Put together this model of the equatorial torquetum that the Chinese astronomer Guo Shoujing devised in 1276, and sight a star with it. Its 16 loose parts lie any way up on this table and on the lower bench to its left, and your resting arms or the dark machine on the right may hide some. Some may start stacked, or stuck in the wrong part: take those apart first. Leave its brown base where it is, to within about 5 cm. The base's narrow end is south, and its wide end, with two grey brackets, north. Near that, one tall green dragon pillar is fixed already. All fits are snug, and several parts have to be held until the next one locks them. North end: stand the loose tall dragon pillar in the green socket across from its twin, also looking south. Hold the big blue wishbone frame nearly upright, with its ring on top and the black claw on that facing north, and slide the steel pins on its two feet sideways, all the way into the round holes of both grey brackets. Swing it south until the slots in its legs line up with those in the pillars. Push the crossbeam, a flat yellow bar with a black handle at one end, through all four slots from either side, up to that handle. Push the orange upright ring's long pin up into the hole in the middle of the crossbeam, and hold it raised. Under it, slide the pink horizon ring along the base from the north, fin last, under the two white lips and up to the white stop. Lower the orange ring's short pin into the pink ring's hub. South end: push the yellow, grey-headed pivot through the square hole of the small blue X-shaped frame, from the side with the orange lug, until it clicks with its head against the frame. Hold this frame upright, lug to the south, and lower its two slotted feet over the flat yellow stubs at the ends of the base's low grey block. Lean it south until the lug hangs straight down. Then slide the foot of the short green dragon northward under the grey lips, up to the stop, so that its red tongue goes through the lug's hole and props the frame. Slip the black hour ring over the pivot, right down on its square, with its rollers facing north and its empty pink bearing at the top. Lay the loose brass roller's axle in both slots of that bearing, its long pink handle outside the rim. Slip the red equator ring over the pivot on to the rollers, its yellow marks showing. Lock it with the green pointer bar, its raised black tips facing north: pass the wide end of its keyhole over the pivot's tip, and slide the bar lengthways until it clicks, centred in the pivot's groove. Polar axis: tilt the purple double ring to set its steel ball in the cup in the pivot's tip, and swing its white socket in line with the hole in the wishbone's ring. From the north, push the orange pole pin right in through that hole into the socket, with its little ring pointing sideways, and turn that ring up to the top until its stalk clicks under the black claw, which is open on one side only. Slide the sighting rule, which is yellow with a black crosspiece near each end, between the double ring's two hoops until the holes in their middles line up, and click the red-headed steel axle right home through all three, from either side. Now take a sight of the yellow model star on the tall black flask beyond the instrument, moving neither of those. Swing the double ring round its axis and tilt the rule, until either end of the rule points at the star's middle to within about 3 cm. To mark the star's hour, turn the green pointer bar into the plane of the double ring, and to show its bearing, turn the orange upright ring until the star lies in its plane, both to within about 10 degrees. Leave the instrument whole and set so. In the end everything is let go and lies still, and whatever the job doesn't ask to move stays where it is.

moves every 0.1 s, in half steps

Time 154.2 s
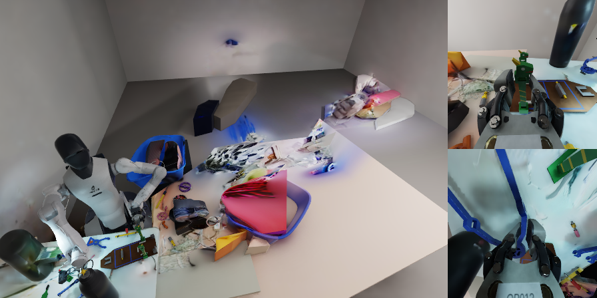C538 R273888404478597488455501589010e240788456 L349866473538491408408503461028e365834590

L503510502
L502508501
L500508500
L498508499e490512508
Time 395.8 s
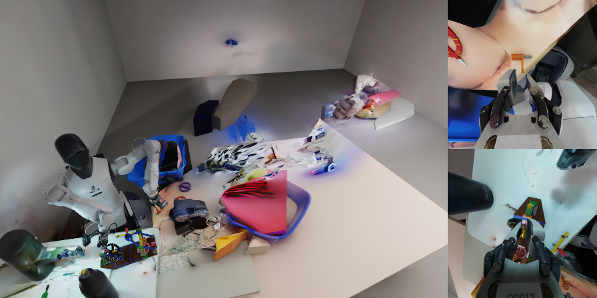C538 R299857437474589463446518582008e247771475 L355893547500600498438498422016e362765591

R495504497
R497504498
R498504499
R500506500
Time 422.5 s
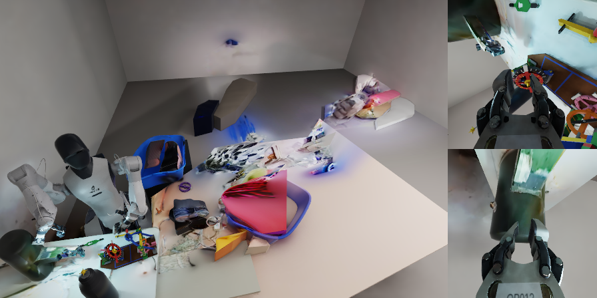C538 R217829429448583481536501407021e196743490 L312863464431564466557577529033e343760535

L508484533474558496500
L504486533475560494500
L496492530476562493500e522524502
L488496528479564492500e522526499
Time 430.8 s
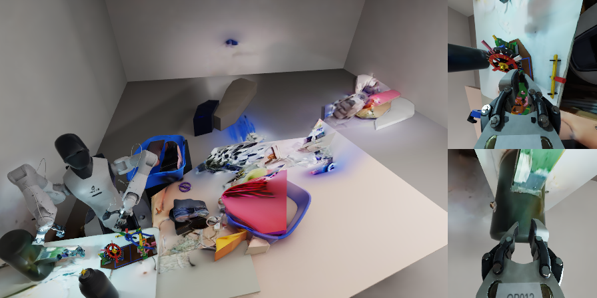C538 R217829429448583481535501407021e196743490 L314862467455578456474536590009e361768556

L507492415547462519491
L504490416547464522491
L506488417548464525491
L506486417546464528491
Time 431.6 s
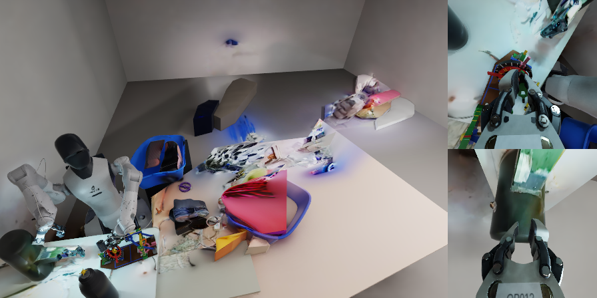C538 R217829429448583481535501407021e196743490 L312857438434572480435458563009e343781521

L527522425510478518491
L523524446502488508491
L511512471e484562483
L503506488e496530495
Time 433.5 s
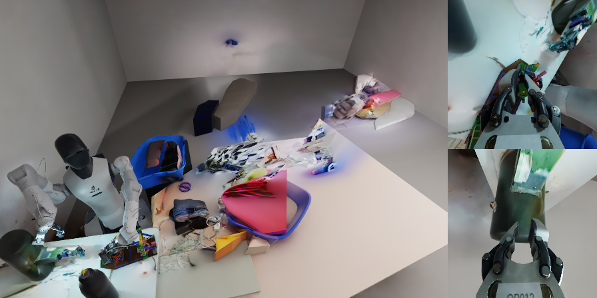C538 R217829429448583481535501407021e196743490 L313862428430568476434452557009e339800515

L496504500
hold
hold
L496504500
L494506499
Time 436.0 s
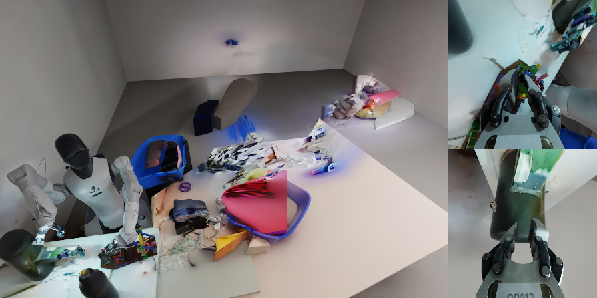C538 R217829429448583481535501407021e196743490 L311865429430568476434452557009e340802515

Le509508505
Le507510504
hold
hold
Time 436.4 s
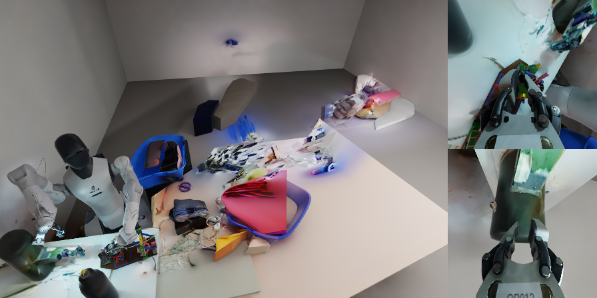C538 R217829429448583481535501407021e196743490 L311866429430568477434452557009e341803516

hold
hold
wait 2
L501502503
L501504505
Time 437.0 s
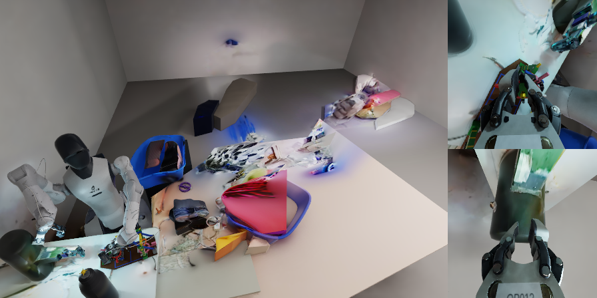C538 R217829429448583481535501407021e196743490 L311866429430568476434452557009e341803516

L501504505
L501504505
L501502505
L501504505
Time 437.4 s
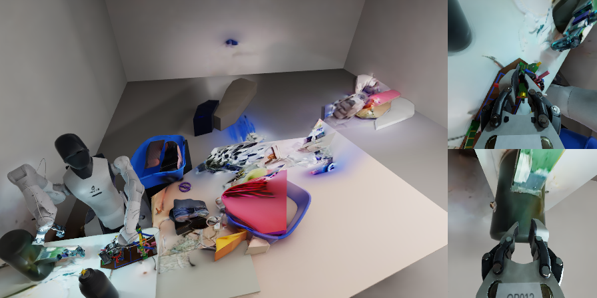C538 R217829429448583481535501407021e196743490 L311866430430567476434451557009e343803517

L501506505
L502506508
L502506508e513510510
L502506508e513512510
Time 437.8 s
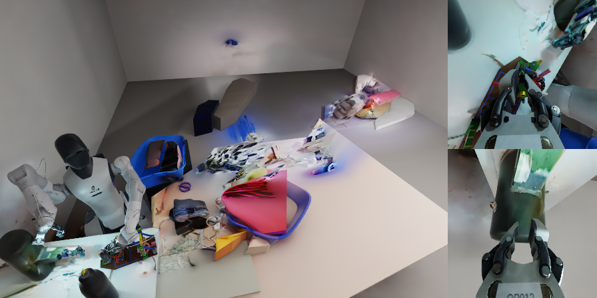C538 R217829429448583481535501407021e196743490 L312867431431568476433452557009e345803519

L501502505
L500506507
L501506505
L501506505
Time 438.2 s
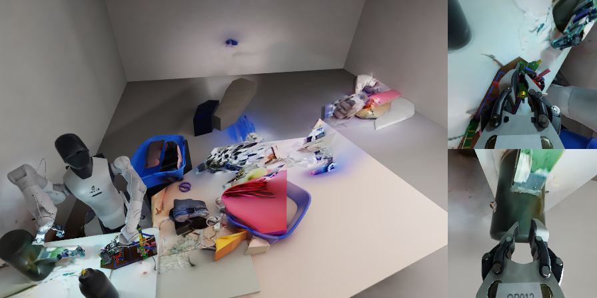C538 R217829429448583481535501407021e196743490 L312867432430567475434452557009e346804520

L500506504
L500506504
L501506505
L501506505
L500506504
L500506504
L500506504
L500506504
L500506504
L501506505
L500506504
L500506504
L501506503
L502506504
L502506504
L502506504
L502506504
L501502503
L500500500
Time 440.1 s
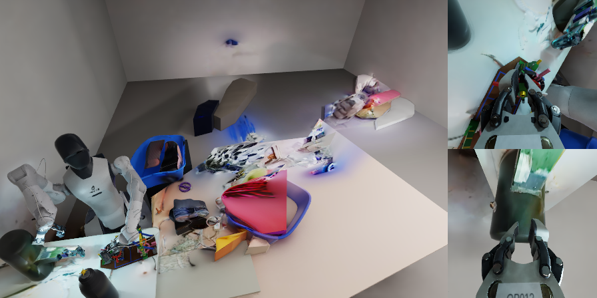C538 R217829429448583481535501407021e196743490 L312867432430567476434452557009e346804519

hold
hold
L500500500501500498514
L500500500501500498513
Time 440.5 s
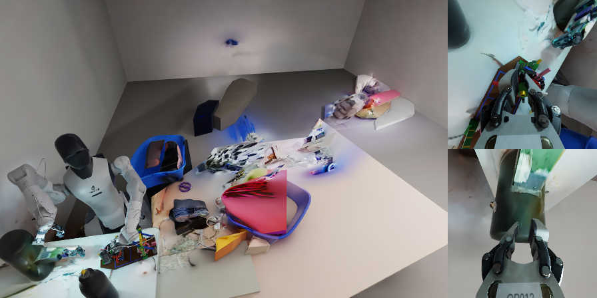C538 R217829429448583481535501407021e196743490 L312868432431568477433452557015e345804519

L500498500500500500510
L496492495
L496492495
L497492493
L497492493
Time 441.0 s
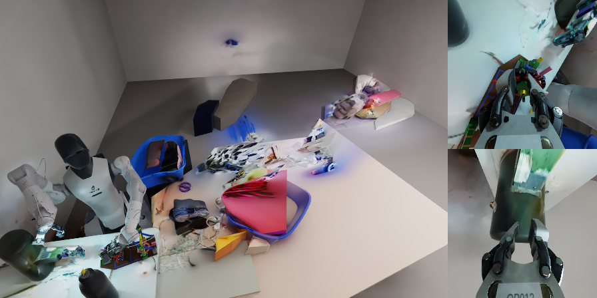C538 R217829429448583481535501407021e196743490 L312868433431569477433452557021e345804519

L497492493
L496492495
L508478498
L522466502
L534454502
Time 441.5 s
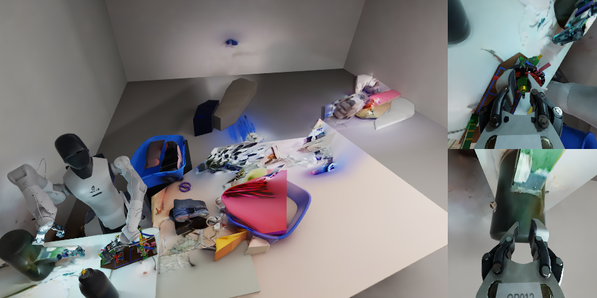C538 R217829429448583481535501407021e196743490 L315866434431569478433451556021e347803520

L535450505
L527456502
L520464498
L508476495e507502507
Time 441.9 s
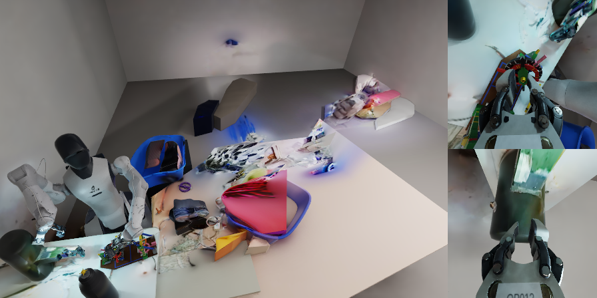C538 R217829429448583481535501407021e196743490 L320861436431569478433452557021e349801522

L504482493e506506506
L495486492497498505500
L497490493
L499490495
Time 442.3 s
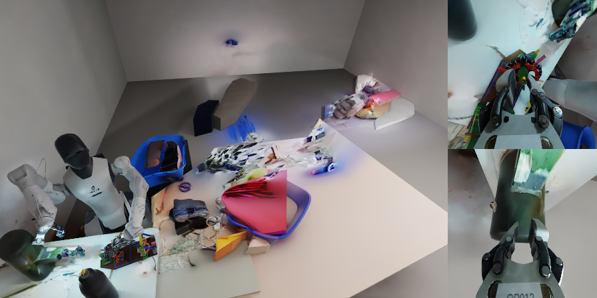C538 R217829429448583481535501407021e196743490 L320860436431569478433452557021e350801523

L497490493
L497490493
L497490493
L497490493
L497490493
L497490493
L499492495
L499494497
L501496498
L501496498
L501496498
L499496497
L499496497
L501496498
L501496498
L499496497
L499496497
L499496497
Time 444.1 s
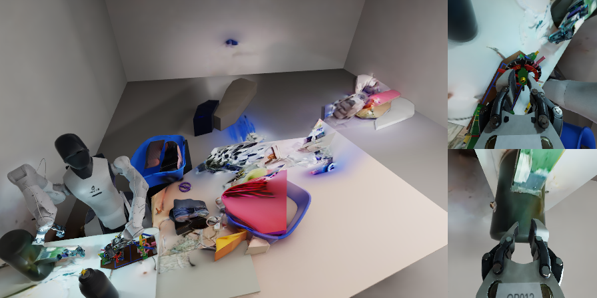C538 R217829429448583481535501407021e196743490 L320859435430568477434451557021e350800524

L487472506500496496512
L474448515502494492512
L474440557509486477508
L480450593518476462500
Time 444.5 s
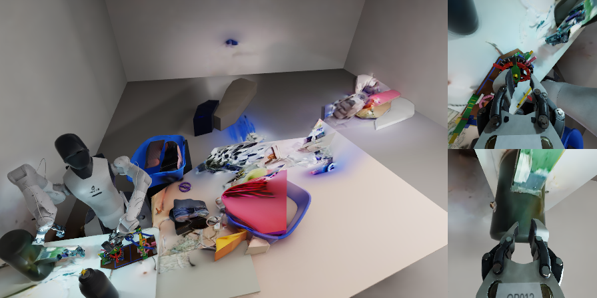C538 R217829429448583481535501407021e196743490 L317851442441577474423456545032e356790531

L494474625521472450500
L504496636522474445500
L517514641522478445500
L525516639523480444500
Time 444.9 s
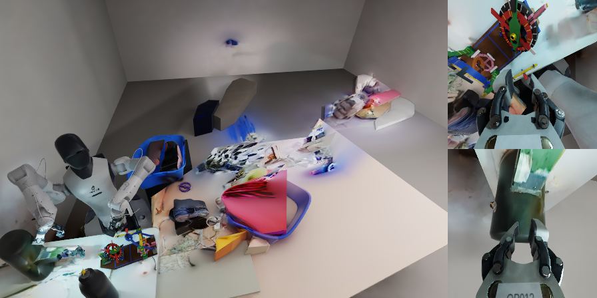C538 R217829429448583481535501407021e196743490 L320851468480596480404485522032e360772547

L535516634524484445500e474424538
L543516629525488447500e467428527
L559516625526492450500
L566516622528496454500
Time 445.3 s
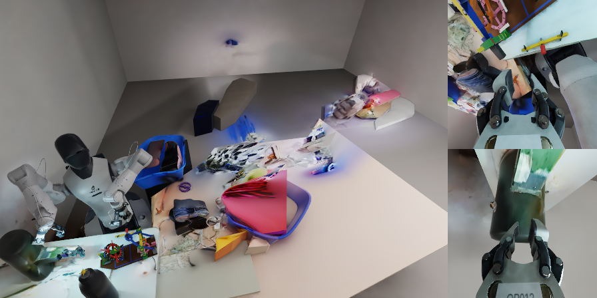C538 R217829429448583481535501407021e196743490 L329854493517599498402517514032e355760553

L573514618529498459500
L578512614532498463500e460452511
L588512605533500473500e462454512
L597510599532502478500
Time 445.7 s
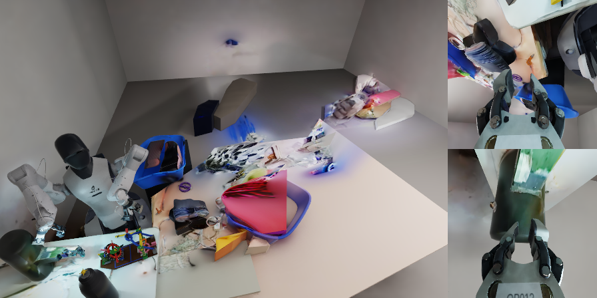C538 R217829429448583481535501407021e196743490 L345856515538590518408535520032e350752555

L601510599530502485500
L597514599530506493500e489480529
L593518601523510500500e488476542
L595518602520516503500
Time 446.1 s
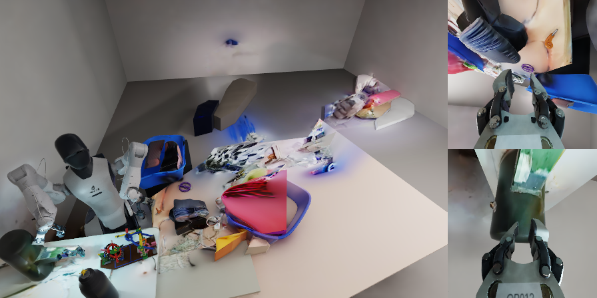C538 R217829429448583481535501407021e196743490 L365858534544584531412534534032e349749563

L588524610514522511500
L580528610509526515500
L574532613505528519500e497496608
L569534613502530524500e483494604
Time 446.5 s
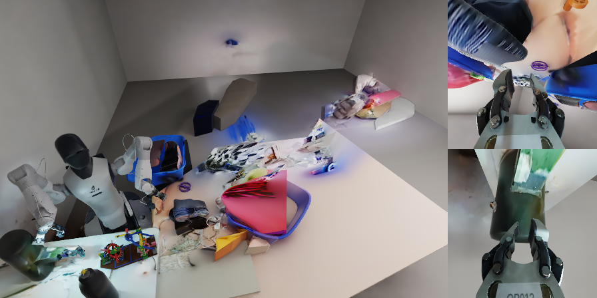C538 R217829429448583481535501407021e196743490 L383864553542587525420522556032e350750582

L568536619499530528500
L567538621496532530500
L564540621493534531500
L563542623490536531500
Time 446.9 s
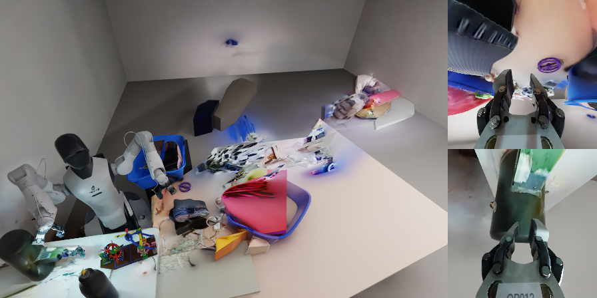C538 R217829429448583481535501407021e196743490 L396871571530595513435510575032e347751599

L560546624491538534500e510526534
L561550626491538537500e533540511
L558562627494538536500
L556574628495536535500
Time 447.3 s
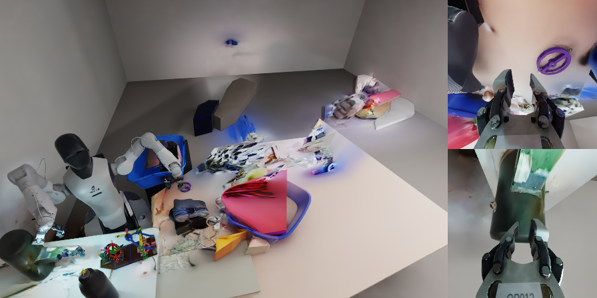C538 R217829429448583481535501407021e196743490 L408882592507600499460503591032e352759604

L541580602498526527500
L533582581501516517500
L517568545499508509500
L509552527500502504500
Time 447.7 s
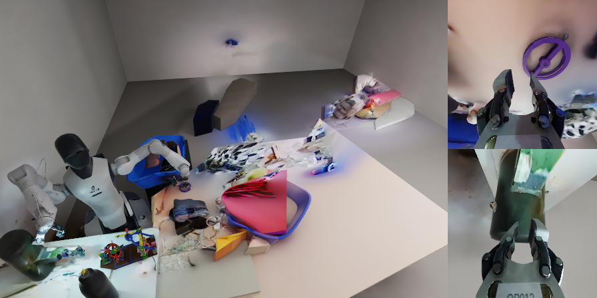C538 R217829429448583481535501407021e196743490 L414900608492600499474499596032e362778608

L505524510
L503508502
hold
hold
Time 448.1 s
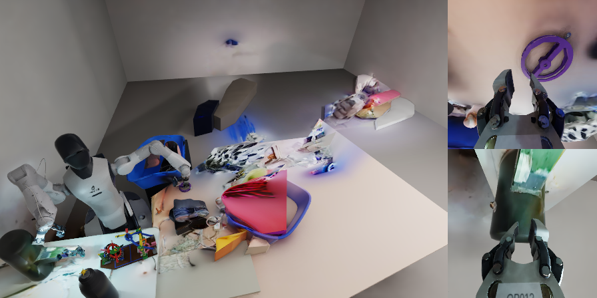C538 R217829429448583481535501407021e196743490 L414902609491600498474499597032e363782609

hold
L496520500
L491538499
L491544499
L496538500
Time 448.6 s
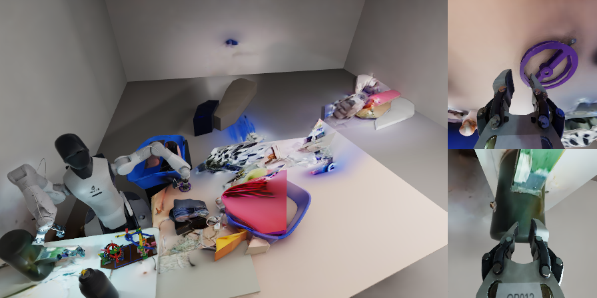C538 R217829429448583481535501407021e196743490 L413908609491600499474499597032e363786610

L498534499
L497532498
L499520497
L501510498
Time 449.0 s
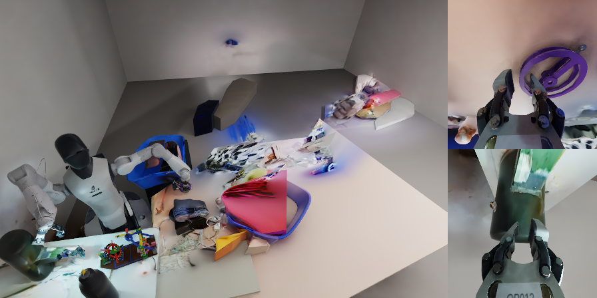C538 R217829429448583481535501407021e196743490 L412913608490600498474499597032e364790611

L504504500501500498467
L502502501501500498467
L500500500500500500479
L500500500500500500490
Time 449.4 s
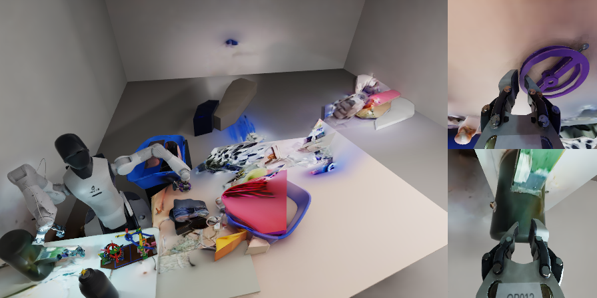C538 R217829429448583481535501407021e196743490 L412914608491600499474499596010e364790611

L500500500500500500491
L500500500500500500491
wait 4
L500486500
L500474500
L502466501
L499464502
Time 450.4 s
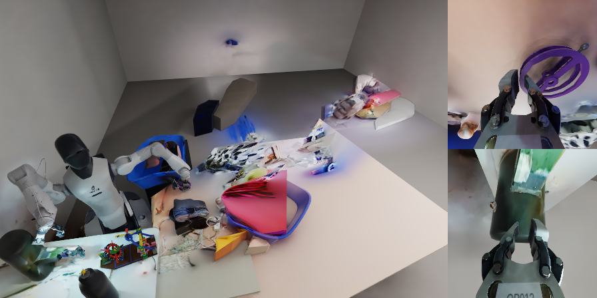C538 R217829429448583481535501407021e196743490 L412909608491600499474499596009e363786610

L500464500
L500464500
L501480498
L500492500
